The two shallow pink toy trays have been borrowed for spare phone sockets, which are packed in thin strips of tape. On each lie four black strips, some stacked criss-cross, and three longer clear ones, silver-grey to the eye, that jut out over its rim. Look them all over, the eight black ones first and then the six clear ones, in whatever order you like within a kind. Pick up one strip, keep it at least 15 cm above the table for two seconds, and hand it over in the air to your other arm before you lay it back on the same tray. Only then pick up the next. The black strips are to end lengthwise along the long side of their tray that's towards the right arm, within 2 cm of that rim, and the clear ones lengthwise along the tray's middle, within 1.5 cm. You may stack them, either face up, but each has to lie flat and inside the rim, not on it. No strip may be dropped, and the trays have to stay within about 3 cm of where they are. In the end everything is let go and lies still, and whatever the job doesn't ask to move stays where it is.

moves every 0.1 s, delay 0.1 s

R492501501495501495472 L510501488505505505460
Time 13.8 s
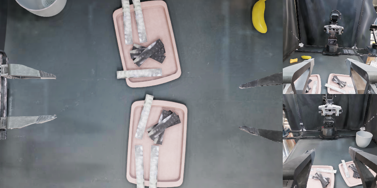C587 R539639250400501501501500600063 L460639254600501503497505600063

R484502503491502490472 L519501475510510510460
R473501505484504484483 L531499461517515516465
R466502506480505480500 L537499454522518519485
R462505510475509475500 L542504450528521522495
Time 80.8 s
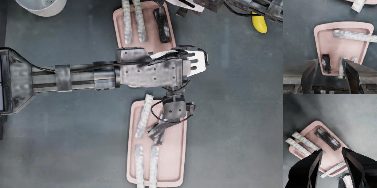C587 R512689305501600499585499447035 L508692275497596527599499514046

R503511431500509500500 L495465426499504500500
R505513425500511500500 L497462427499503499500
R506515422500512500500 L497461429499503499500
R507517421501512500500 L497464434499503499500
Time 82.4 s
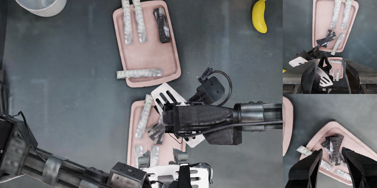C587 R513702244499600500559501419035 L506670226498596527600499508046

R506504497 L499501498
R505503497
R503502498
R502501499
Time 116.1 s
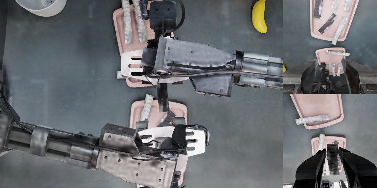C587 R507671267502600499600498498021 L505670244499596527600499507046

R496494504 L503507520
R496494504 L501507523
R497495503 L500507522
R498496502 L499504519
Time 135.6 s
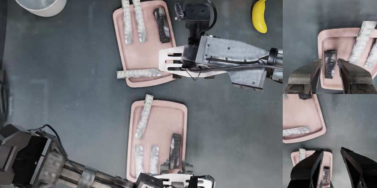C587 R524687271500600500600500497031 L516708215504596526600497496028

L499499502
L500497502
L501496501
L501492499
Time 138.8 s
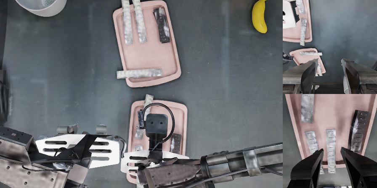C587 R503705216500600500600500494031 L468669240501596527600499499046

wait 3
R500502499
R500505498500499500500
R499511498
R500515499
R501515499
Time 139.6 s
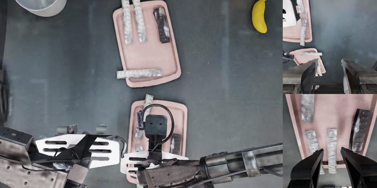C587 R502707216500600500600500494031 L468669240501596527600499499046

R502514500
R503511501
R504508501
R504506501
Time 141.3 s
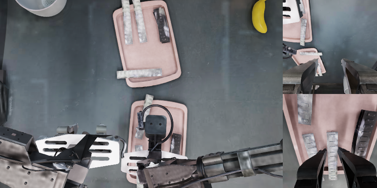C587 R503711216500600500600500495019 L468669240501596527600499499046

R499499501500500500493
R500494500
R499489500
R499477504
R497466508
R495456522499500503490
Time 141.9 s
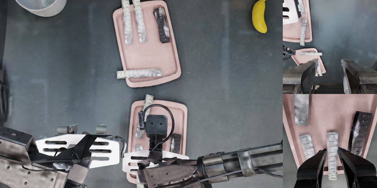C587 R505708216503600501600497496019 L468669240501596527600499499046

R495453536499500503490
R495453553499501503490
R496454561499502503490
R498453567499502503490 L504501500
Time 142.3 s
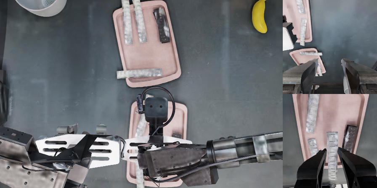C587 R505695231503600501600497498019 L468669240501596527600499499046

R500453569499502503490 L507500500
R500453568500501503490 L528501500
R499453566 L547500500
R499458557 L564501500
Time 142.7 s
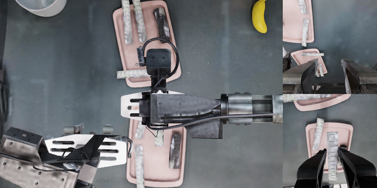C587 R506682253503600500600497499019 L475670240500596527600500498046

R499463550 L573500500
R498472534 L571500501
R498479522 L564500501
R497485511 L543497505
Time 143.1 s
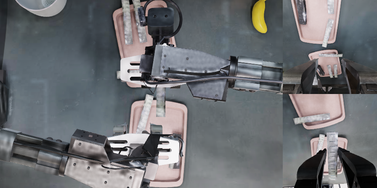C587 R506674266503600500600497498019 L499673240500596527600501499046

R497489506 L524495508
R497490505 L512493514
R497491505 L506493518
R497491505 L504493522
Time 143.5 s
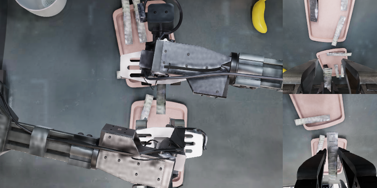C587 R506674266503600500600497499019 L505673244499596527600501499046

R497491505 L503493523
R498492504 L501493521
R499494502 L500491519
R499497501 L499490512
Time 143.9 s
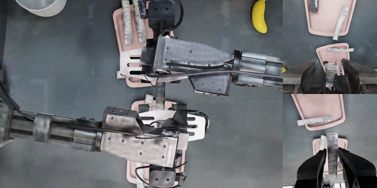C587 R506672268501600500600499498019 L505675252498596527600502499046

L499488508
L500487503500501497500
L500488501500501497500
L500488500500501497500
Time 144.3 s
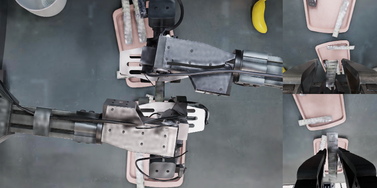C587 R506671268500600500600500498019 L505675254498596527600502499046

L499488500
L499487500
L499487500
L500490499
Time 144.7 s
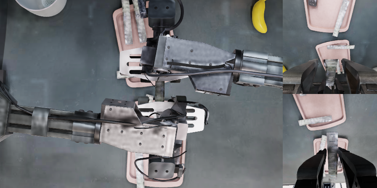C587 R506671268500600500600500498019 L505673254500596527600501499046

L500495499
hold
hold
hold
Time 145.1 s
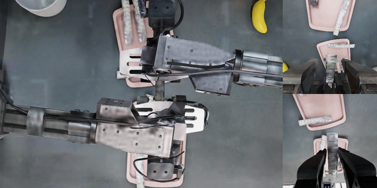C587 R506671268500600500600500498019 L505672254501596527600500499046

hold
hold
L501500500500500500465
L501500500500500500465
L500500500500500500478
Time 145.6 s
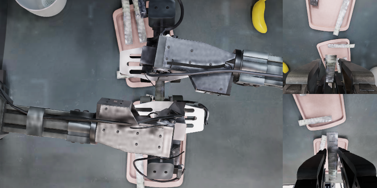C587 R506671268500600500600500498019 L505672254500596527600500498017

L501500500500500500495
L501500499500500500495
L501500500500500500495
L501500499500500499505
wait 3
R500501500499500500524
R500500500499500500524
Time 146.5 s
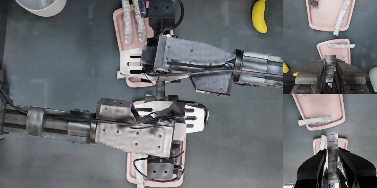C587 R506671268500600500600500498025 L506672254501596527600499498017

R500500500500500500517
hold
hold
hold
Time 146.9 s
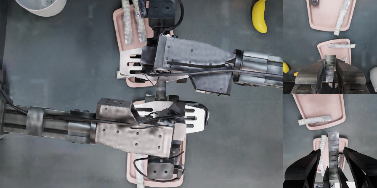C587 R506671268500600500600500498042 L506672254501596527600499498017

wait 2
R500499500 L499501500
R500496510 L500506498
R500493520 L500510496
R499501528 L500521484
R498514530 L500530473501501500500
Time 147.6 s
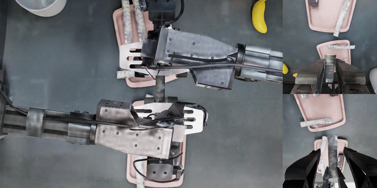C587 R506668273499600500600501498042 L505675252501596527600499499017

R495536519 L499541458502502501500
R493551508 L499550448503502501500
R493561500499499497489 L498557443504502502500
R494566498499499497489 L497558442504503502500
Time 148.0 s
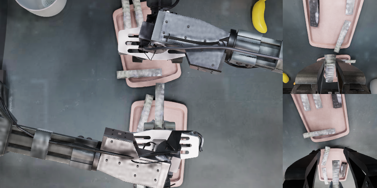C587 R503680278498600501600502497038 L505687236503596529600497498017

R495557497499499497493 L497555449503503502500
R497548496498499497500 L498550456503502502500
R500531496499499497500 L499539473502501502500
R502520496499499497500 L502529485
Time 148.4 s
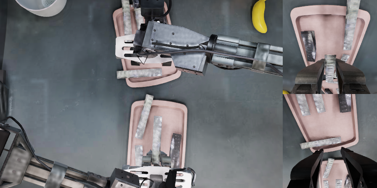C587 R501694279498600500600502497031 L503703219502595532600499495017

R504513496499499497500 L503522495
R505511496499499497500 L503519499
R504510496 L502517501
R504510496 L500517502
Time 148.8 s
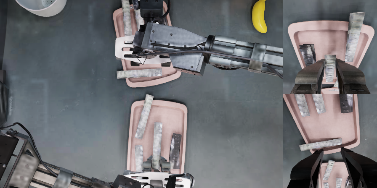C587 R501695279499600500600501497031 L504707217504595532600498495017

R503508497 L500514502
R502505497 L499511503
R501502497 L499510502
R500501498 L499509503
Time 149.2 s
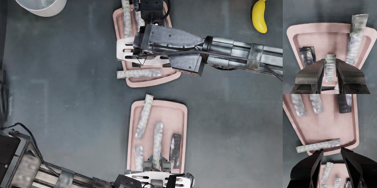C587 R502697278501600500600499498031 L504709217504595532600498495017

L499509502
L499509502
L500506502
L500503502
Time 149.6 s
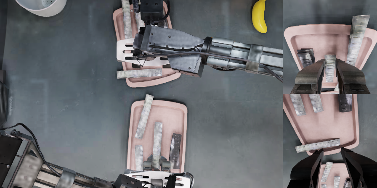C587 R502697278501600499600499498031 L504710218503595532600499495017

L500502502
hold
hold
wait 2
L500500501501499500514
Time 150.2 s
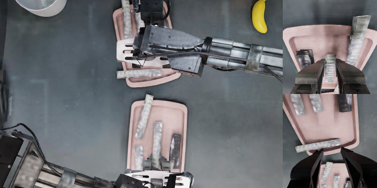C587 R502697278501600499600499498031 L504711218502595532600499495017

L500500500501500500509
L500500500500500500505
hold
hold
